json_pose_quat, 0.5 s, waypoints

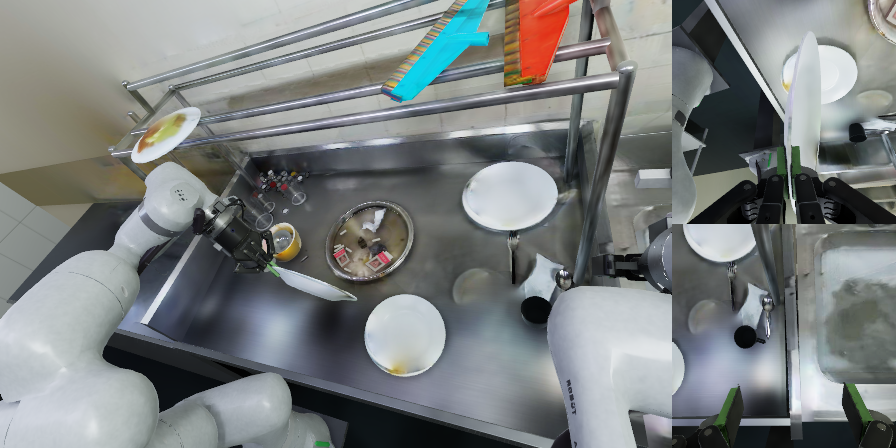R 346 -356 402, 48 1 -88, 2 -100 0, 88. L 315 342 358, -15 -44 -89, 95 -31 -1, 5. Camera 0 -205 959, 53 49 -69, 30 -87 -39
{"right": {"position": [0.346, -0.356, 0.402], "rotation": [0.001, -0.968, -0.012, -0.249], "gripper": 0.088}, "left": {"position": [0.315, 0.342, 0.358], "rotation": [0.137, 0.787, 0.569, -0.196], "gripper": 0.005}}

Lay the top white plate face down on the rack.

{"left": {"position": [0.294, 0.391, 0.518], "rotation": [0.083, 0.562, 0.774, -0.281], "gripper": 0.000}}
